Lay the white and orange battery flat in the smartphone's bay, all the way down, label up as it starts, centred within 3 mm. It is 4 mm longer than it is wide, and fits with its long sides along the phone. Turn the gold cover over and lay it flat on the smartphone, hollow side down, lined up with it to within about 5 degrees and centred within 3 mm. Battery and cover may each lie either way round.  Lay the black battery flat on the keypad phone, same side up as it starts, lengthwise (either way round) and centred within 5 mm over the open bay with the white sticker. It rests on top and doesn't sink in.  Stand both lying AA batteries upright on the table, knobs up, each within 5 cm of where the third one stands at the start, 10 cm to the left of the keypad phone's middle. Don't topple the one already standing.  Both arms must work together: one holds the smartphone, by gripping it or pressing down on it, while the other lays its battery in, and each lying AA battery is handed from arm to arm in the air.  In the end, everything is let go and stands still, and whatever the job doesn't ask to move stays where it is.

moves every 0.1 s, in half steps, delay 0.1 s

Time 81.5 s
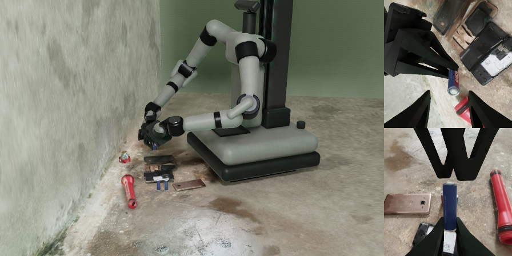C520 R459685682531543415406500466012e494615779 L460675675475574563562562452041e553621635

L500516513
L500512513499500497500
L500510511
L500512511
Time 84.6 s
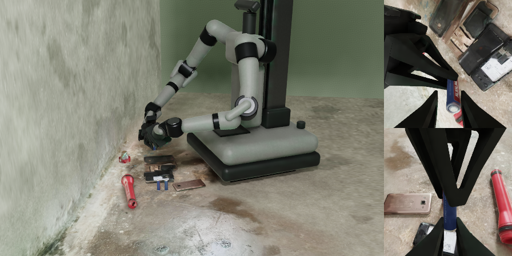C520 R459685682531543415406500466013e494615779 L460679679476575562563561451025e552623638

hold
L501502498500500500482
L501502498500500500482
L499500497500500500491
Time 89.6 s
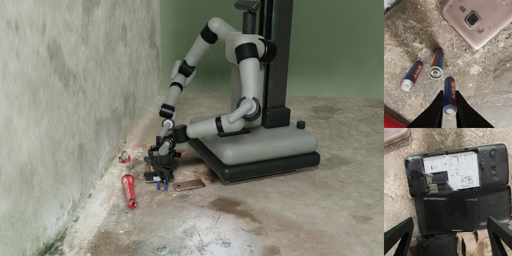C520 R466713694501594466400500498080e492613772 L473711649499600500590501457013e555624638

hold
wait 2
R497514501 L497510501
R496526499 L496520501
R497534501500502500500 L497518503
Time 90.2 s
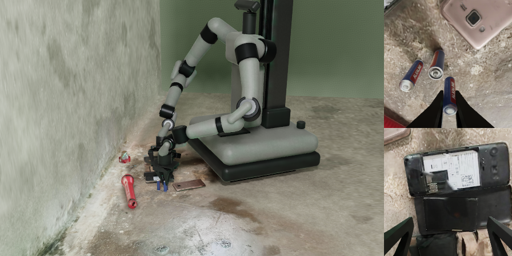C520 R465714695500594467400500498080e492614771 L473712649499600500590501457013e555625638

R502530494 L497510503
R501520492 L497502501
R500514494
R499506496 L500498500500498500515
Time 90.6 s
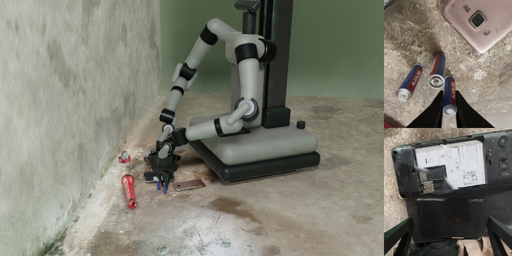C520 R465720695500594467400500499080e493617770 L472714649499600500590501457013e554626640

R499504496 L500498500500498500515
R499502496498500499477 L500500500500500500513
R499502496498500499477
R499502497500500500487 L500486500
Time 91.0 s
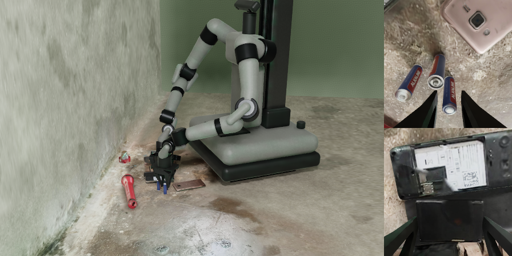C520 R465720695500594467400500499070e494617769 L472714649499600500590501457026e554626640

R499502497500500500491 L498472499
R499500497500500500491 L501452498
R499500497500500500491 L505442493500502500500
R499494497 L505454487505514504500
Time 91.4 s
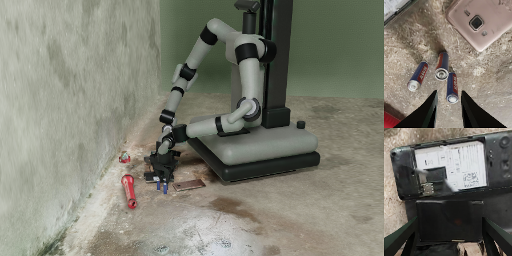C520 R465720694501594466400500499068e494617769 L472708650498600501590502457026e555624638

R499486497 L504474482509522510500
R499470496 L506488479512526513500
R498452495 L510494478513528511500
R493460485499496502490 L508494479513528511500
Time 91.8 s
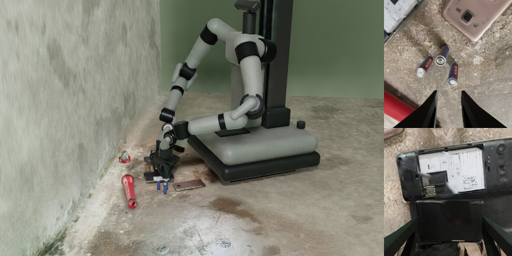C520 R466717693501594466400501499068e493616769 L472703649492599510582512443026e557620633

R494478475501492503490 L503492480514528514500
R499490461501490503490 L503492480513528516500
R504494448500486500490 L505492481514528514500
R501496451500486500490 L504492484512528513500
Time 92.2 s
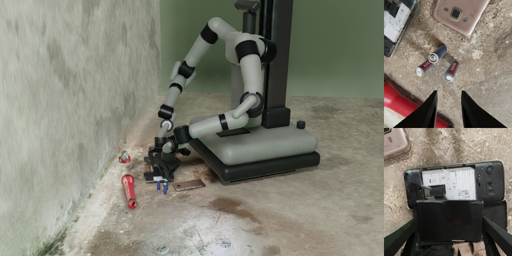C520 R465713688502594466400500494068e492614767 L474702646486596523567526430026e556618632

R498498459500488500490 L498492487510524512500
R499498468499492502490 L494492500511520510500
R501506479 L496494501510516508500
R500512489 L499494497508514507500
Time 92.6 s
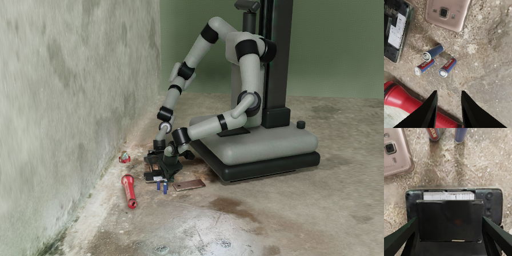C520 R465713681504594466401500488068e491614760 L475701643483593532552536423026e554617632

R499516496 L499492497506514507500
R505518498501498498490 L497494497507512505500
R504512495 L496494499505510504500
R500504494 L497492497508516507500
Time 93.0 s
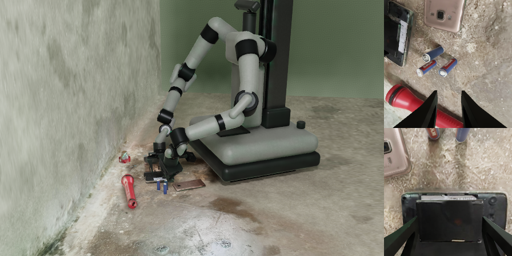C520 R465716681504594467401500487068e492615758 L475701642482591538544542420026e551617634

R500500494 L500492494513522511500
L500492494510518508500
L496492499506512507500
L492494504502506505500
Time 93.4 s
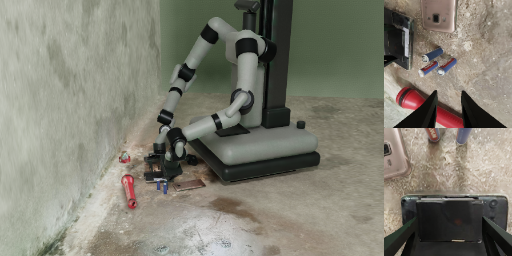C520 R465716680505594467401500487068e492616757 L476700640482587546532549419026e547616635

L496498501e490484498
Le491486497
L498498495
L500498487
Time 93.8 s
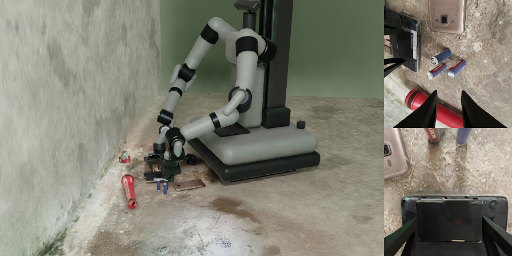C520 R465716680505594467401500487068e492616757 L474699642482586548529551419026e546614635

L504502495
hold
hold
hold
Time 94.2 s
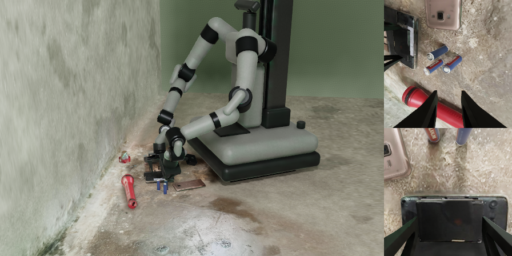C520 R465716680505594467401500487068e492616757 L474699641481587547529550419026e546614634

hold
hold
R500508500
R502514501
R504514501
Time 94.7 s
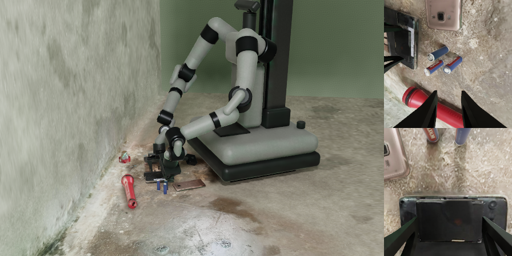C520 R465717680504594467401500487068e492616757 L475699641482587547529550419026e546614634

R503508499
R499502497
hold
R502500501500500500515
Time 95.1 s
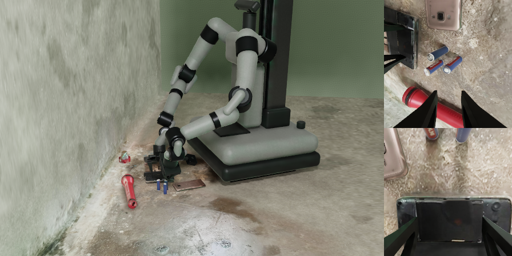C520 R465718680504594467401500487068e493617756 L475699641482587547529550419026e546614634

R501500503500500500515
R502500501500500500511
hold
R500488500
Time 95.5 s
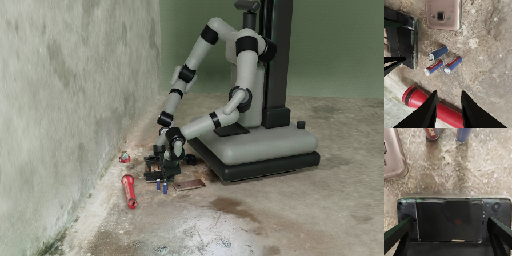C520 R465718680505594467401500487081e493617756 L475699641482587547529550419026e546614634

R501474503
R495442507
R487420517
R466414547
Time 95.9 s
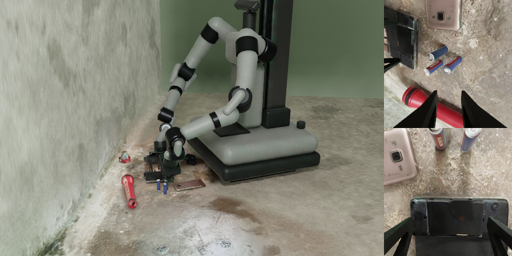C520 R466711679507594466401502487081e491613760 L475699641482587547529550419026e546614634

R452418574
R449430594505500504500
R453436594
R470450566
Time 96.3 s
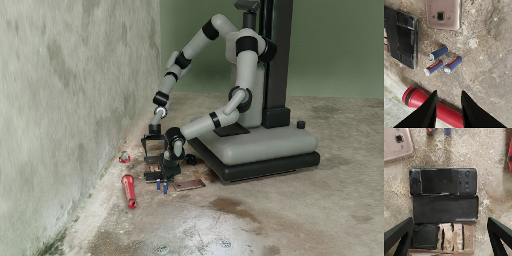C520 R458696691504594466401500487081e487602772 L475699641482587547529550419026e546614634

R480464542
R495484519
R505494504e503502510
R507498498e502506505
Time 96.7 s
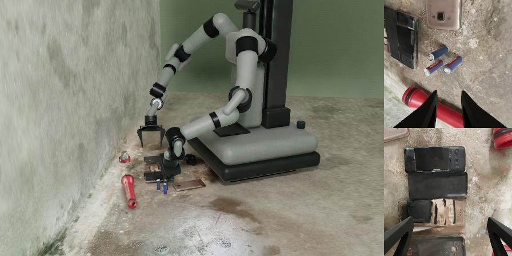C520 R454690699504594467401499487081e487596779 L475699641482587547529550419026e546614634

R505500498
R501500504
R499500504
hold
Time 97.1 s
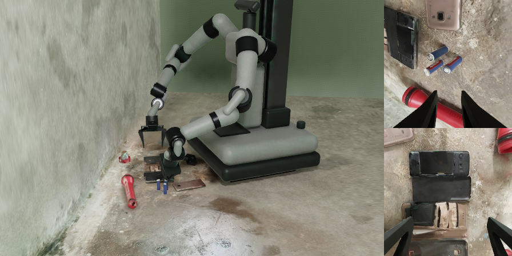C520 R455690698505594466401500486081e487597779 L475699641482587547529550419026e546614634

hold
hold
hold
hold
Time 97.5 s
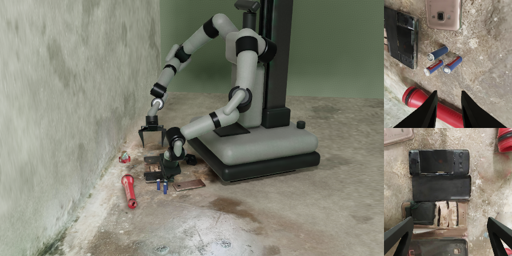C520 R455690699505594467401500486081e487597779 L475699641482587547529550419026e546614634

hold
hold
hold
hold
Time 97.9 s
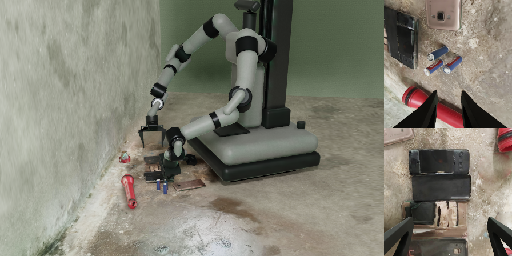C520 R455690699505594467401500486081e487597779 L475699641482587547529550419026e546614634

hold
hold
hold
hold
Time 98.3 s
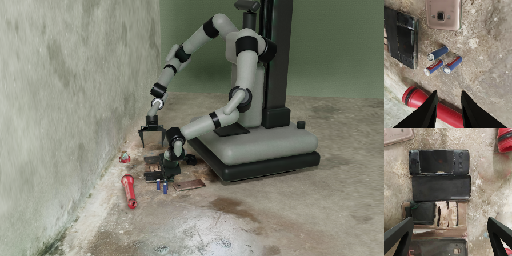C520 R455690699505594467401500486081e487597779 L475699641482587547529550419026e546614634

done
